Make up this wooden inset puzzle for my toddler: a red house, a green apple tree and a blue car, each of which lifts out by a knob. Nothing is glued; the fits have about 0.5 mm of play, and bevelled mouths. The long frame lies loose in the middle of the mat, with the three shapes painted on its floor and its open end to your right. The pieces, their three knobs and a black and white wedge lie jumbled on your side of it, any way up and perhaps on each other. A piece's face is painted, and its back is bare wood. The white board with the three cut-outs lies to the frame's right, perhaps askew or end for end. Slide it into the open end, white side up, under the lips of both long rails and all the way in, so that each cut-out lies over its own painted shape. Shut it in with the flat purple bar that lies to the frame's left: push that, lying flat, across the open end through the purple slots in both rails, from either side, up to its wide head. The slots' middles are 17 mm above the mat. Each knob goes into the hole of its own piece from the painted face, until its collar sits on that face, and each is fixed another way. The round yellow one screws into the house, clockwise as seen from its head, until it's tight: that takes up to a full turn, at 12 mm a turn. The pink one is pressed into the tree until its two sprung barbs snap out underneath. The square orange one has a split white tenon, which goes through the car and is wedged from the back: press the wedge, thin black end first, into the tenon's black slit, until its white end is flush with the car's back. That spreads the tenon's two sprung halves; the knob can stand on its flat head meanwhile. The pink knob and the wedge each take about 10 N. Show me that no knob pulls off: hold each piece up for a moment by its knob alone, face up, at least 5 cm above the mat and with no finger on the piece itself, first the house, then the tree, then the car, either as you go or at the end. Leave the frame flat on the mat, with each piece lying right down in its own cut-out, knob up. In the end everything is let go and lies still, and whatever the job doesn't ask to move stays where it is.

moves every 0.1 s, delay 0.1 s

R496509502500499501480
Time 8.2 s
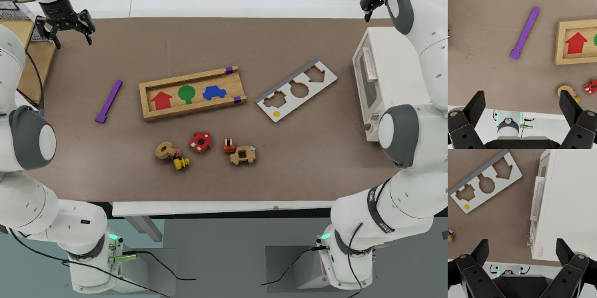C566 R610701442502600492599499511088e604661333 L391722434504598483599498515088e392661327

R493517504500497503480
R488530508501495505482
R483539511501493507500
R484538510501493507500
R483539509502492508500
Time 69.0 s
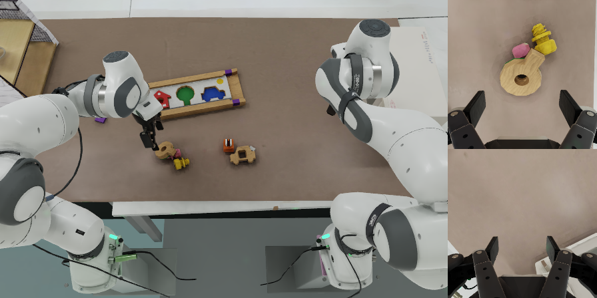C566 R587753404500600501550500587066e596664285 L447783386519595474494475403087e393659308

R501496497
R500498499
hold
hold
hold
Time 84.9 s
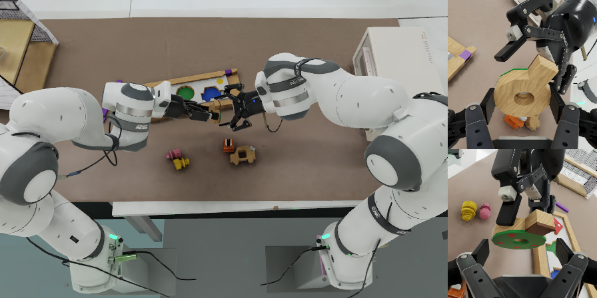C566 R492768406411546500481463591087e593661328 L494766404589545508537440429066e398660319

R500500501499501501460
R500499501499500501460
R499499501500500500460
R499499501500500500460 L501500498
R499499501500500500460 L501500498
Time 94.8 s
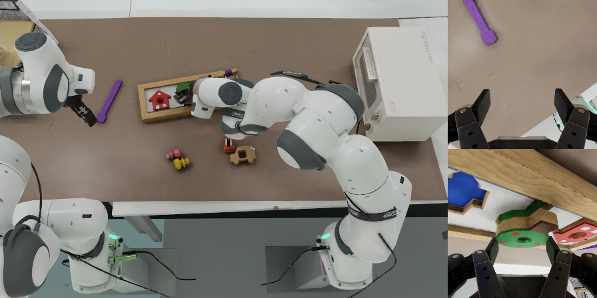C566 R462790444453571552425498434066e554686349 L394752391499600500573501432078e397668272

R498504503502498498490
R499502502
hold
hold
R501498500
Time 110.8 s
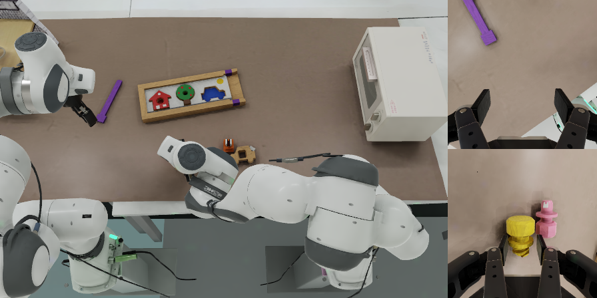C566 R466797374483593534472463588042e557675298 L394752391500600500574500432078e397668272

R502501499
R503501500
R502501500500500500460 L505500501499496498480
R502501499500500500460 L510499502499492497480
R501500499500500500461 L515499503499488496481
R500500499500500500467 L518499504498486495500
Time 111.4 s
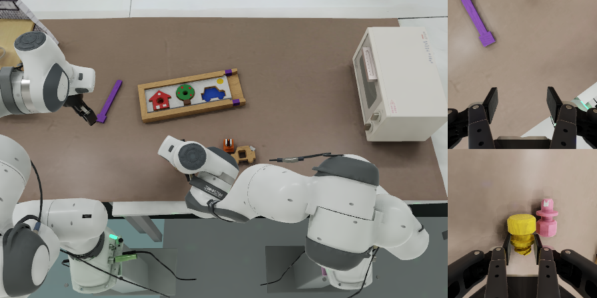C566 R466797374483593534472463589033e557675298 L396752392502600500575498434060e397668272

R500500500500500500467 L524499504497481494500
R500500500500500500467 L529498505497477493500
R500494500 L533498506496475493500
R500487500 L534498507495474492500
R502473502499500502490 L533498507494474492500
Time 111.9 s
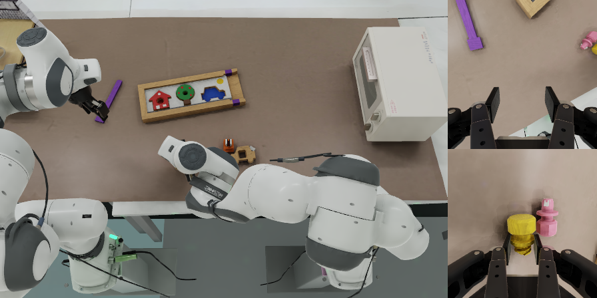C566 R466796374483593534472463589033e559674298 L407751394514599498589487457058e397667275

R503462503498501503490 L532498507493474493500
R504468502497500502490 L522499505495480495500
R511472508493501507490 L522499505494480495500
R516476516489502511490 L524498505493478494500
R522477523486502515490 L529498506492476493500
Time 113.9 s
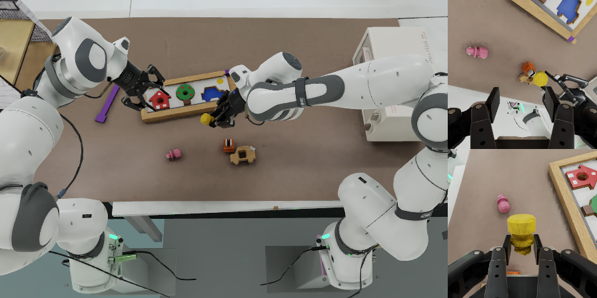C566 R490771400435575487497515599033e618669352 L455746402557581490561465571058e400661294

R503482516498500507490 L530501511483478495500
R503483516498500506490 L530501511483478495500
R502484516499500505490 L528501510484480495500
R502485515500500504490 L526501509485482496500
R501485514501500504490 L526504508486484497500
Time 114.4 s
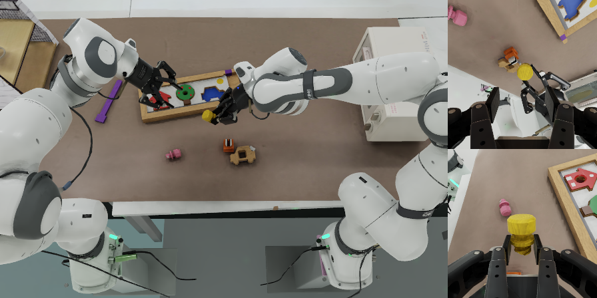C566 R491769401432571483497520598033e622672354 L466745405567574489539478589058e401660300

R501486513502500503490 L528507507487485497500
R501487513502500503490 L527512505490489499500
R501487513502500503490 L524515502493492500500
R501488511502500503490 L519516501496494500500
R501491507 L514513501497495500500
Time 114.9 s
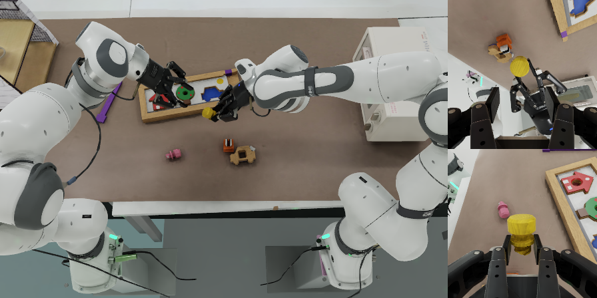C566 R491767403431570484497519598033e623672355 L475747406571569488528488595058e401660305

R500495502 L511511501498496501500
R499498499 L508510500499496501500
R499500498 L509510500499496502500
R500501498 L509510500499497502500
R500501498 L507509500499497502500
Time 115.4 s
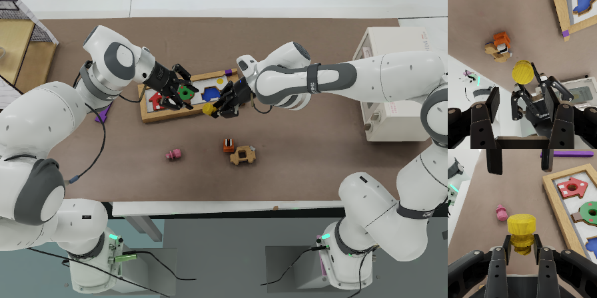C566 R491765405429569484496519598033e624673355 L479750406572569488527489596058e402660307

R500502499 L506509500499497501500
R501502499 L506509501499496501500
R501502499 L505508501499496501500
R501502499 L504507500500497501500
R501502499 L503506500500497501500
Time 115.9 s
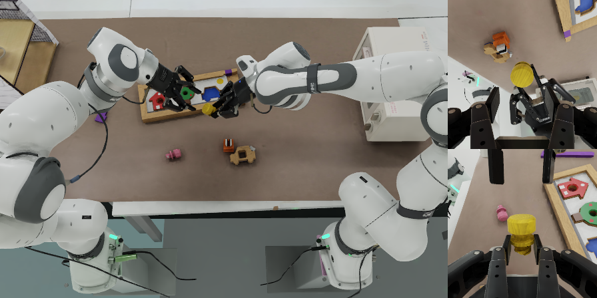C566 R491765405429569484496519598033e624672355 L481752406572569488526489596058e402660308

L502505500500497501500
L501505500500497501500
L501505500500497501500
L500505499
L500504498
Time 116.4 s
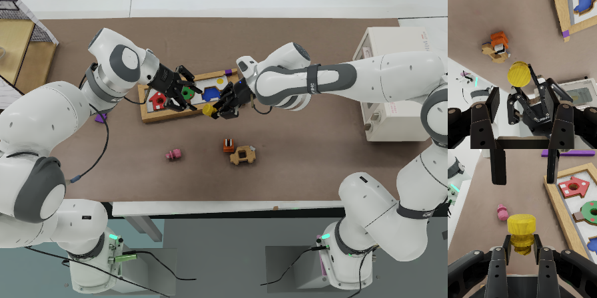C566 R491766404429569484496519598033e624672355 L481752407572569489525489596058e402660309

L499503498
L498501498
L498500499
hold
L499498499
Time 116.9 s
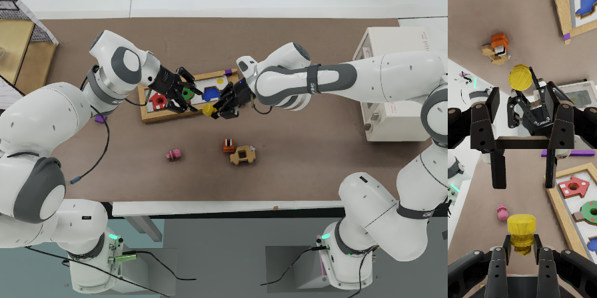C566 R491765404429569484496519598033e624672355 L481753406572569490524490597058e402660308

L499498499
L499498499
L499498499
L499498499
L499498499
L499498499
L499498499
L499498499
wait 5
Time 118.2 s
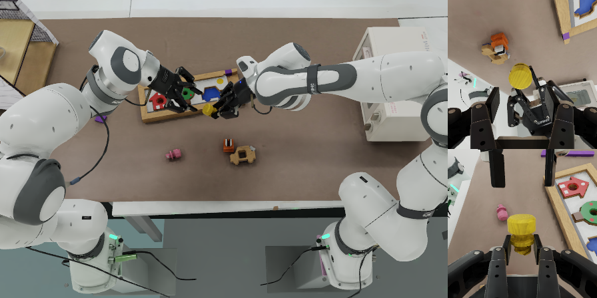C566 R491765404429569484496519598033e624672354 L481753406571569490524489597058e402660308

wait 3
L504504499
L508508498
L512512498500501501500
L515516498
L517517500
L517517501
L514515503
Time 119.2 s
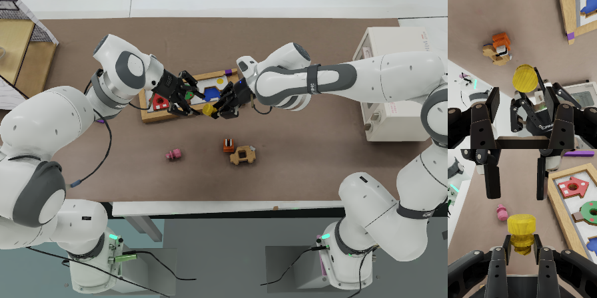C566 R491765404429569484496519598033e624672354 L484756404571570490524489596058e402660308

L513515505
L512514505
L513514505
L512513505
L513513505
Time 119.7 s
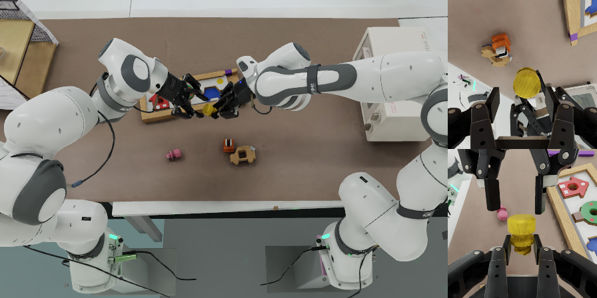C566 R491765404429569484496519598033e624672354 L486758403571570490524490597058e403660309

L513513505
L512511505
L510510506
L509508506
L508507506
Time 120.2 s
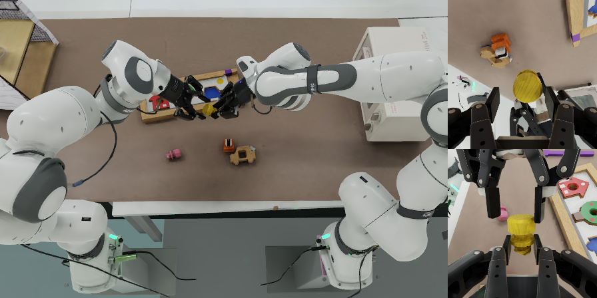C566 R491765404429569484496519598033e624672354 L488760403570570490523490597058e403660310

L508507506
L508507506
L508506506
L507503506
L506500505
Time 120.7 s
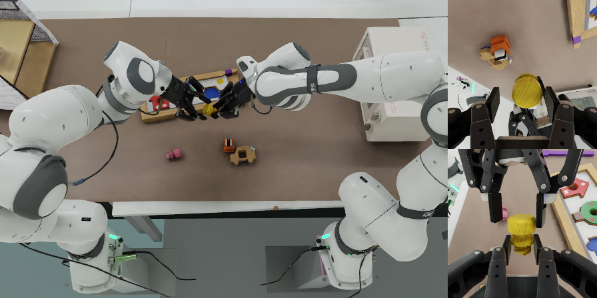C566 R491765404429569484496519598033e624672354 L489762404570570490523491597058e403660312

L503499504
L501498502
hold
L498499499
L498499499
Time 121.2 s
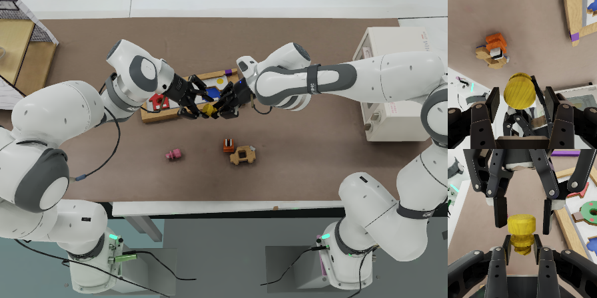C566 R491765404429569484496519598033e624672354 L490762405571570489525490596058e403660315

L498499498
L498499498
L498499498
L498499498
L498499498
L498499498
L498499498
L498499498
L498499498
L498499498
L498500498
L498500498
L498501498499499500460
L498501499499499500460
L499500499499499500460
L500500500499500500460
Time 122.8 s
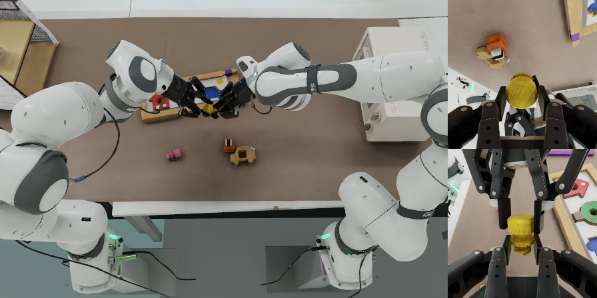C566 R491766404429569484496519598033e624672354 L490762405571570490524490596036e403660314

L500500501499500500465
L500500501499500500465
L500500501499500500465
hold
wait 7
R500500501500500500514
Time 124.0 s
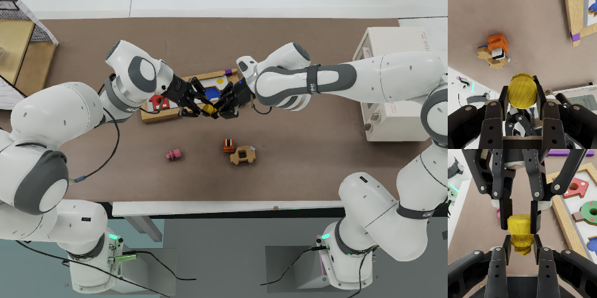C566 R491765404429569484497519598033e624672354 L490762404571570489525490596036e403660314

R500500501500499500512
R500500501500500500512
R500500501500500500506
hold
hold
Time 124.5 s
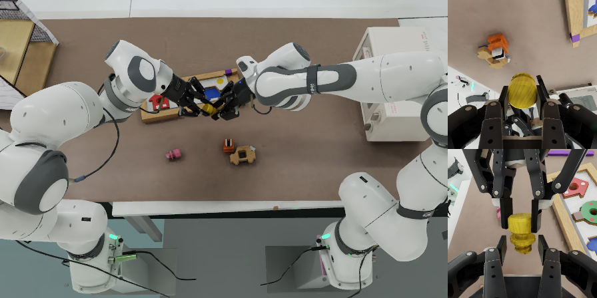C566 R491765404429569484497519598045e624672354 L489761405571570489524491597036e403660314

hold
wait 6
R505495501
R510490501
R520480503 L495496501
R530472503500498500500 L491491502
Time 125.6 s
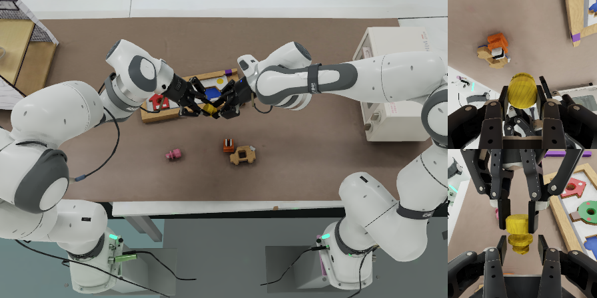C566 R492764406429569485497518598045e625672353 L490762405571570489524491597036e403660315

R528475501 L490490502
R526482502505494499500 L480488506499497504490
R522490502510489499500 L470487509497494507490
R515498502514484499500 L465493513495490512490
R511502502516481500500 L463498516494487516490
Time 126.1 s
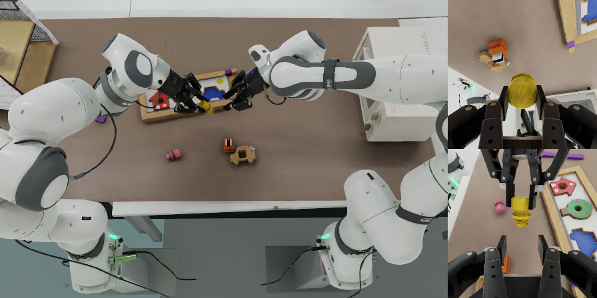C566 R501758409431571486493512599045e630671348 L485761408568573488523494597036e403660315

R508505503517479500500 L464503517493485518490
R508508504517478501500 L466506517493483519490
R506509504517477501500 L467509519494482519490
R504509504517477501500 L468511520494482518490
R503508503516477501500 L470513523495482518490
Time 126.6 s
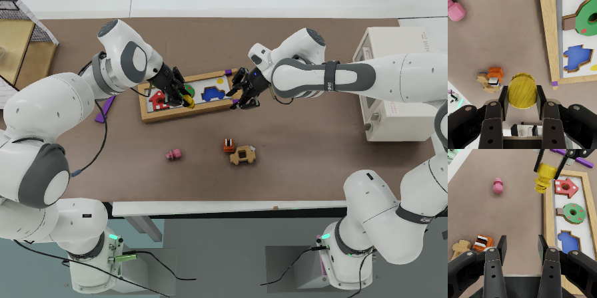C566 R505762413436576488470490595045e630671349 L470763415550586491505507600036e403660316

R502508503516476502500 L471515525496481518490
R502508503516476502500 L472516526497481517490
R502508503515476502500 L473516526497481517490
R502507503515475502500 L475515525498482516490
R502507503514475502500 L476514524499482515490
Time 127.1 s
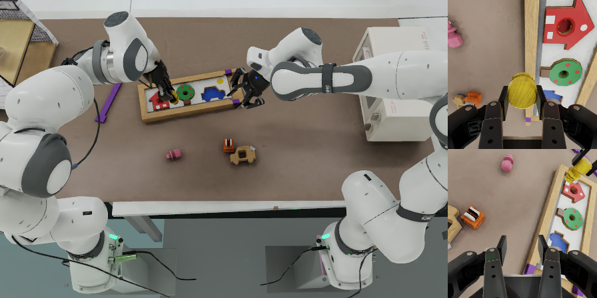C566 R507767416442581490446471579045e629673352 L457769422528596495479511597036e402661321

R502508503514475502500 L479512522500483513490
R501508503513475502500 L481512520501484512490
R501509503513475502500 L484510517501486510490
R501509503513474502500 L486509515502488509490
R501509503513474502500 L489508514502489508490
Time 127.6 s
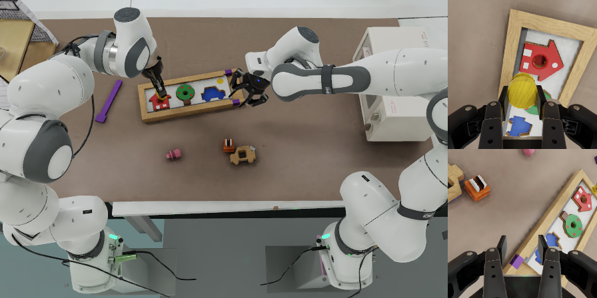C566 R509771420447584491426459553045e629675355 L447774430510599498459506591036e401662328

R500510504512474502500 L490508512502490507490
R500510504512474502500 L493510510501492505490
R500510504511475502500 L495512507501494504490
R499510503511476502500 L498514505501496502490
R499509503510476502500 L501516504501497501490
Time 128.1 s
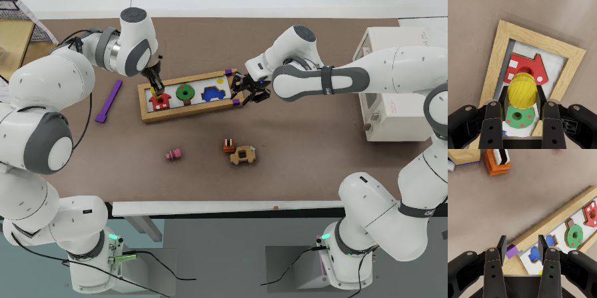C566 R512776423452587492413454519045e630678359 L442778433500600499449501586036e400663332

R499509502509478502500 L502516503
R498508502507480502500 L503517502
R498507502506482502500 L503515500
R497507501506483502500 L503513499
R497510501505485502500 L502509499
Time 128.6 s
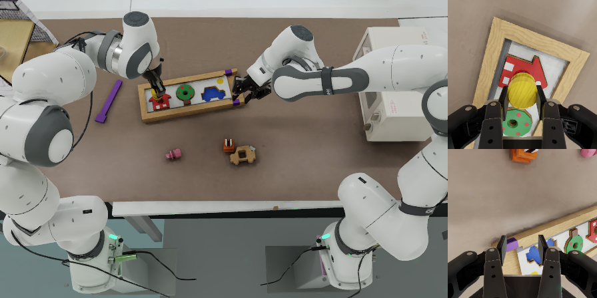C566 R513779426455589493411455496045e631680362 L442782434500600498448501585036e400664336

R496513500503486502500e513524519 L502506498
R496518498501489503500e512525520 L502503498
R494520497500492504500 L502502498
R494523497499494504500 L502502498
R493523497499495504500 L502502498
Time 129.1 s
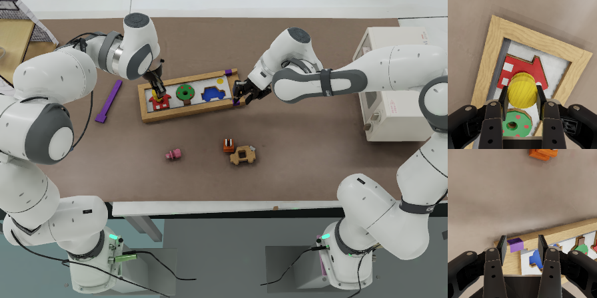C566 R515785426458590492411457484045e631683366 L442784435500600499448501585036e399664337

R491516498500496505500 L501502497
R490514498500496505500 L501502496
R490512499500497505500 L500501496
R491512499500497505500 L500500497
R491510501500497505500 L499498498
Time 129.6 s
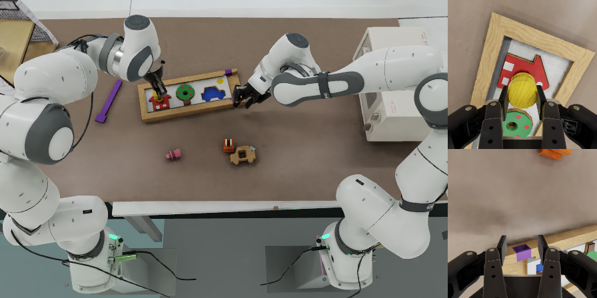C566 R515791426458590491411457484045e630685368 L442785434501600499447501585036e399664337

R490509502500497505500 L499497499
R489506504500497505500 L498497499
R489504506500497505500 L498497499
R489503507500497505500e509522515 L498497499
R489503507500497504500e510522515 L498497499
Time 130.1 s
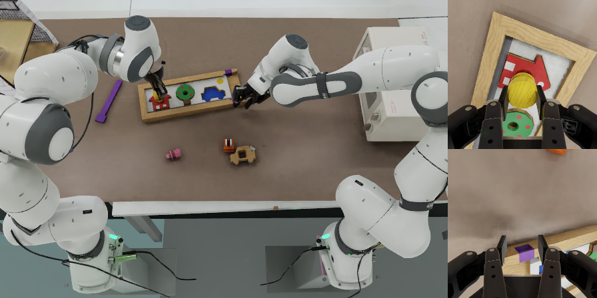C566 R514793428457590491411457484045e630687370 L443785434501600500447501585036e400664337

R490503504500497504500 L498498499
R491503500499497504500 L498499499
R492503498498498504500
R493503498498498503500
R493503498498498503500
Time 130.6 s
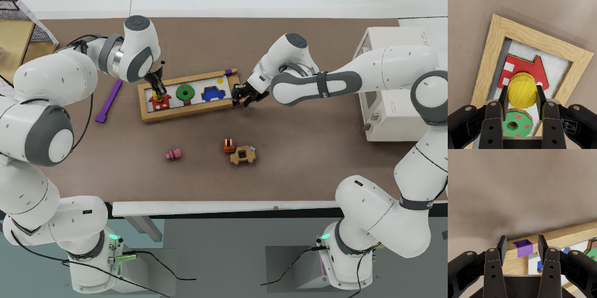C566 R513793429456590492412456482045e630689372 L442784434500600500447500585036e400664336

R493502498498499503500
R494501498498499502500
R496500498
R498500499
hold
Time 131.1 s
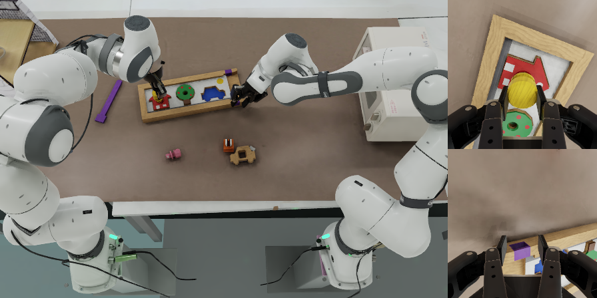C566 R512794429454588489414453481045e632692374 L442784434500600500447500585036e400664336

hold
R501498499
R501498499
R502499499
R503499500
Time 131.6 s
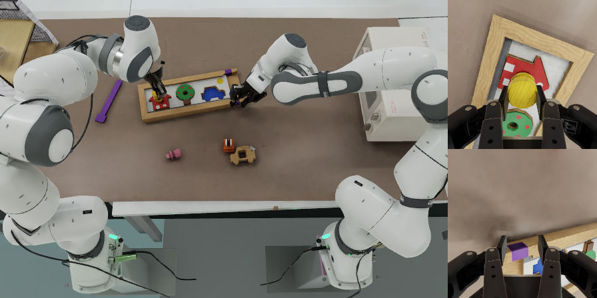C566 R511793429454588489414453481045e632693374 L442784434500600500447500585036e400664336

R503500500
R503500500
R503500500
R503500500
R503500500
R502500500
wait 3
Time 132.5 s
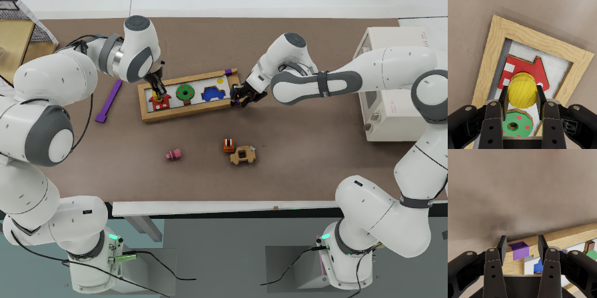C566 R512793429455589490413454481045e632692374 L442784434500600500447500585036e400664336

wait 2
L502502501
L503503502
L503505502
L503506502
L502508502
L502510502
L502512503
L502514503
L502516503
L501517504
L502518505
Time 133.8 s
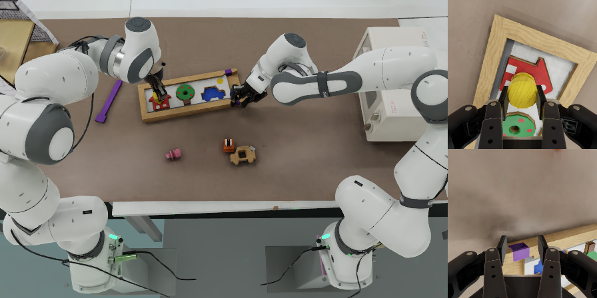C566 R512793429455589489413454481045e632692374 L442786433500600499448501585036e400665337

L501519505
L501519505
L501519505
L501519505
L501519504501516500490
L501519504501532499490
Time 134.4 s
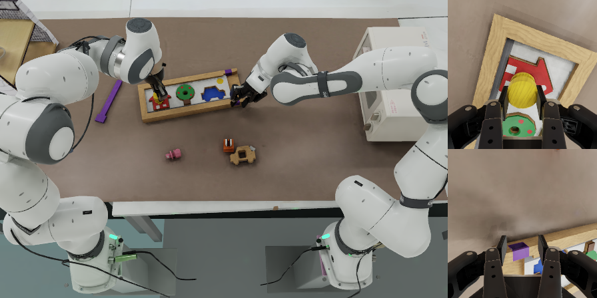C566 R512793429455589490413454481045e632692373 L442787433500600499449501586036e400665337

L501519504501545499490
L500519504501551499490
L499519503501553499490
L498519503500554499490
L497519503500554499490
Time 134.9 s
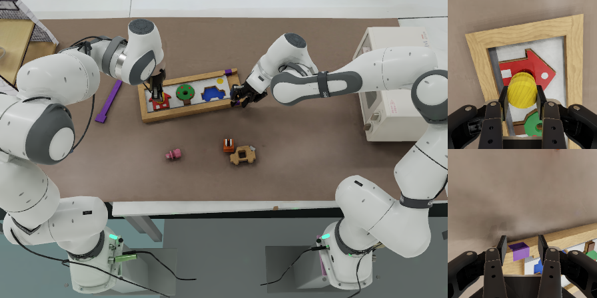C566 R512793429455589490413454481045e632692373 L443787433499600500509500600036e400665338

L497517502499554499490
L499514501500554499490
L499512501500554499490
L499512501500554499490
L499512502500554499490
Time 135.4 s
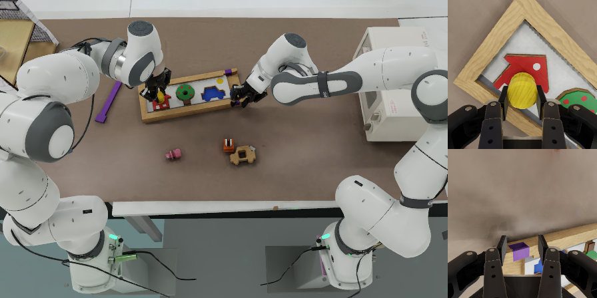C566 R512793429455589490413454481045e632692373 L443789433499600499565501576036e399665339

L499512502500555499490
L499512502501555499490
L500511502501555499490
L500511502501554499490
L500511502500554499490
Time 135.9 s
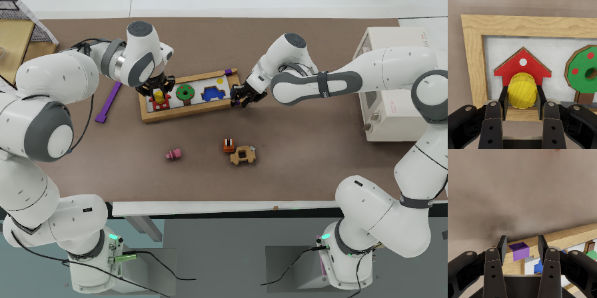C566 R512793429455589490413454481045e632692373 L442789433499600499599501517036e399665339

L500511503500554498490
L501511503500555498490
L501511503500555498490
L501510503500554498490
L502510503500554498490
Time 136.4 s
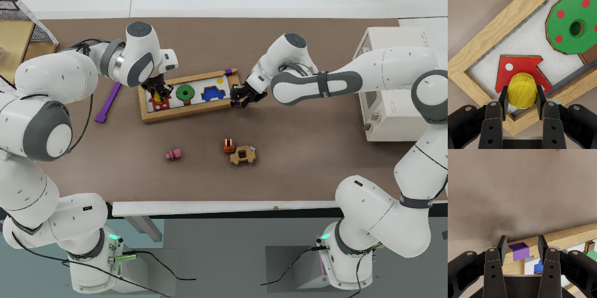C566 R512793429455589490413454481045e632692373 L441789433499600499586500450036e398665339

L502510503500554498490
L502510503500554499490
L503510503500554499490
L503510502500555499490
L503509502500555498490
